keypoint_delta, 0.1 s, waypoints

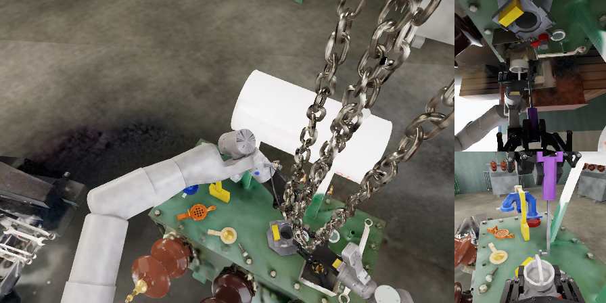R 223 957 275, -71 16 69, 70 0 72, 39. L 188 836 326, 64 65 -40, 54 -2 84, 15. Camera 1107, 0 86 52, 100 0 0

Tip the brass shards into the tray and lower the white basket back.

R485501518519497518462497464 L500499501493501489508500512
